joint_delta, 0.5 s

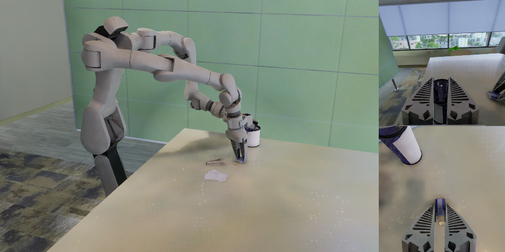R joints 16 14 -126 -31 91 -50 27, 588 105 21, 13 23 -97, 86 -51 0, 30. L joints -15 71 155 -105 -70 -51 37, 596 332 113, 96 -12 -26, -13 -99 -3, 44. Camera 967 -1668 838, -32 88 -34, 94 34 0

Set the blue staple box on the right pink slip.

R530436595399463455450496 L449533521465509534492501
